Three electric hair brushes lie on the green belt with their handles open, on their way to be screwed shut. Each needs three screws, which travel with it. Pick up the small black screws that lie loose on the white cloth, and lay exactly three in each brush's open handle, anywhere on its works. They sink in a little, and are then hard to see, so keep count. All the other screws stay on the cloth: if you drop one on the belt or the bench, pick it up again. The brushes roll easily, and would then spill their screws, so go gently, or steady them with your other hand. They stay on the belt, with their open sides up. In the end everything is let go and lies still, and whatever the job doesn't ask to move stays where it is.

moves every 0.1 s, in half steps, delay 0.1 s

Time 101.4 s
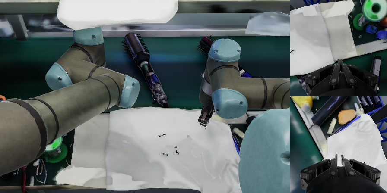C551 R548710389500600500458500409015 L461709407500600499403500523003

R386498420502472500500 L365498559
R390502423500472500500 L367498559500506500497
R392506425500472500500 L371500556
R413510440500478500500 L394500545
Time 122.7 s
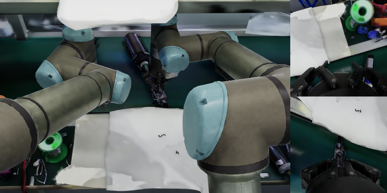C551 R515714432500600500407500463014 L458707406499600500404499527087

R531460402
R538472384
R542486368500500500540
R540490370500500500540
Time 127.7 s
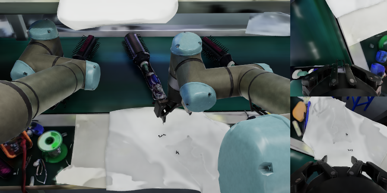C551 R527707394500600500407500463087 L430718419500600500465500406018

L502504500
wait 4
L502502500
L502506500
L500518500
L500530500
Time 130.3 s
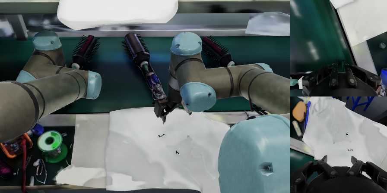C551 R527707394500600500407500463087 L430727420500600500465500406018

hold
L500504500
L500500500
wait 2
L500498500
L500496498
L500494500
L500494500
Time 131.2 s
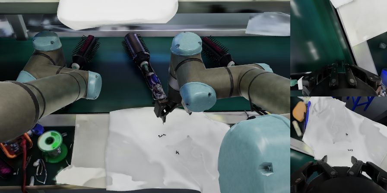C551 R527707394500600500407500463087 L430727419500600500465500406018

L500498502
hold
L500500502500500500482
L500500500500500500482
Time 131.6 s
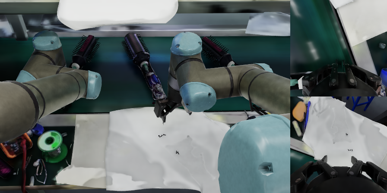C551 R527707394500600500407500463087 L430727419500600500465500406018

L500500500500500500483
L500500500500500500495
L500500500500500500495
hold
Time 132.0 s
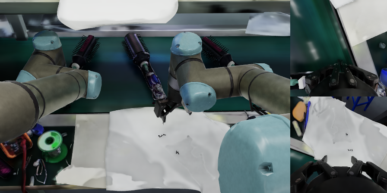C551 R527707394500600500407500463087 L430727419500600500465500406004

L500488500
L502476500
L502454500
L504440500
L502434502
L502438502
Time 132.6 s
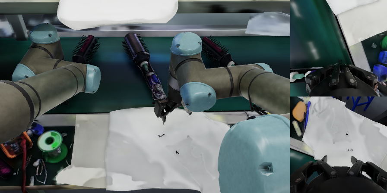C551 R527707394500600500407500463087 L430719419500600499465499406002

L498454504
L492466504
L483484511
L473490513
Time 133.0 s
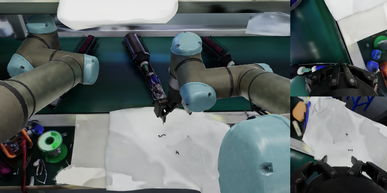C551 R527707394500600500407500463087 L429712420500600499465499406002

L471502515
L473508513
L482514509
L488514507
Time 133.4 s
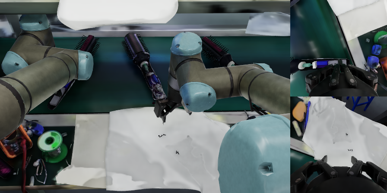C551 R527707394500600500407500463087 L425712422500600500465500406002

L496512502
L498510500
L500504500
hold
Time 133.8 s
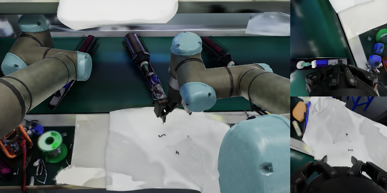C551 R527707394500600500407500463087 L424713423500600500465500406002

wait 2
L500504500
L500506500
L500504500502502500514
L500502500500502500514
L500500500500500500514
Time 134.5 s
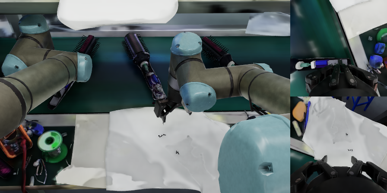C551 R527707394500600500407500463087 L424715422500600500464500407007

hold
hold
hold
hold
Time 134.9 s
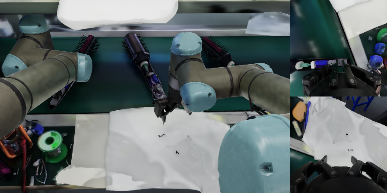C551 R527707394500600500407500463087 L424715423500600500465500406015

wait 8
L504490502
L508482502
L534478508500496500500
L559480515500492500500
L593484527500486500500
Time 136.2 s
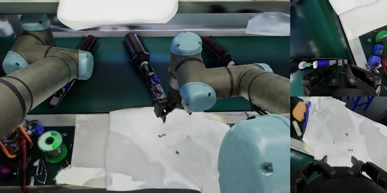C551 R527707394500600500407500463087 L427711423500600500466500406015

L612490531500484500500
L628496534500480500500
L630500534500480500500
L630504534500480500500
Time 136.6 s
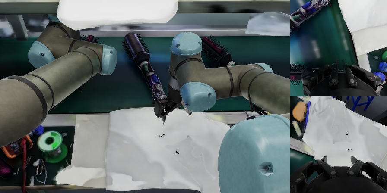C551 R527707394500600500407500463087 L447709429500600500476500403015

L630504534500482500500
L626504534500482500500
L624504534500482500500
L599506527498484500500
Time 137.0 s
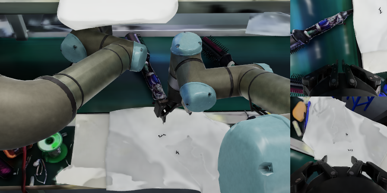C551 R527707394500600500407500463087 L473709436500600501490501401015

L579506520498488502500
L545504510498494502500
L526504505
L508504500
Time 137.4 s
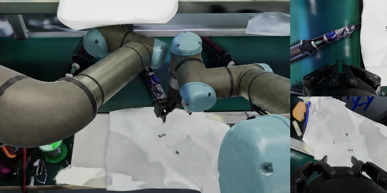C551 R527707394500600500407500463087 L483709439500600500495500400015

L506504500
L502504498
L502504500
L502504500
L502504500
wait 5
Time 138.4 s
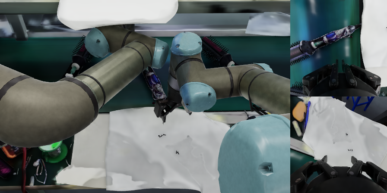C551 R527707394500600500407500463087 L483710439500600500495500400015

L498500498
L498500498500504500500
L492500490500518500500
L485496487502532498500
L475494475502550498500
L469494472500560500500
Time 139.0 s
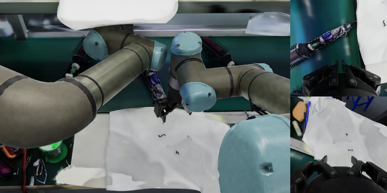C551 R527707394500600500407500463087 L482710437500600500482500402015

L464494468500570500540
L464494468500570500540
L462494468500572500540
L464494468500570500540
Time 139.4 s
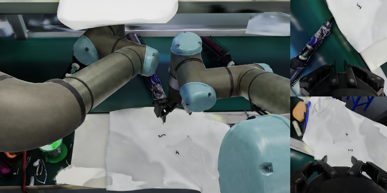C551 R527707394500600500407500463087 L476709431500600500442500418034

L462496468500572500540
L464494468500570500535
L464494468500572500523
L464494468500570500511
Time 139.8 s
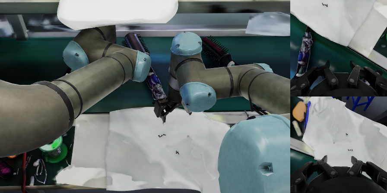C551 R527707394500600500407500463087 L470709425500600500412500452082

L462496466500572500500
L464496466500570500500
L464496468500570498500
L466494470500566498500
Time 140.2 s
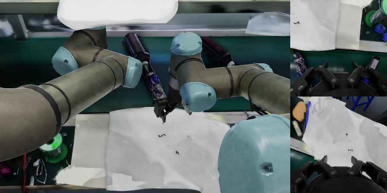C551 R527707394500600500407500463087 L463708418500600500400500501087

L473494475500556498500
L477496479502544500500
L485498489502524500500
L492498492500512500500
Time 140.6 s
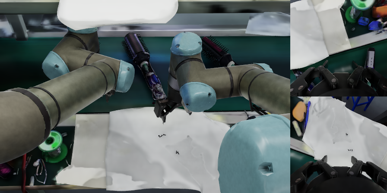C551 R527707394500600500407500463087 L459708415500600500404500529087

L496496498
L498498500
L498498502
hold
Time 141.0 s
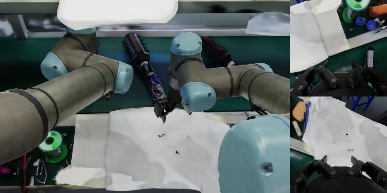C551 R527707394500600500407500463087 L459708414500600500405500532087

hold
hold
hold
hold
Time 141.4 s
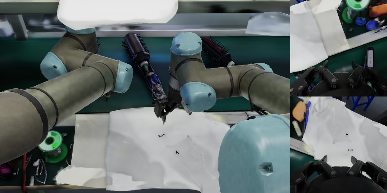C551 R527707394500600500407500463087 L458708414500600500405500532087

hold
hold
hold
hold
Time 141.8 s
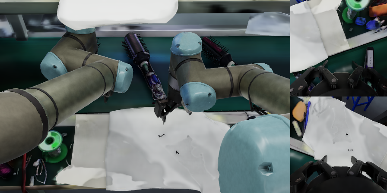C551 R527707394500600500407500463087 L458708414500600500405500532087

hold
hold
hold
hold
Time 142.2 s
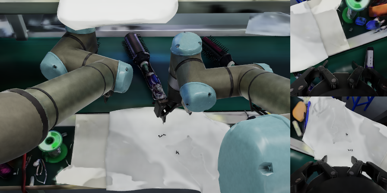C551 R527707394500600500407500463087 L458708414500600500405500532087

done
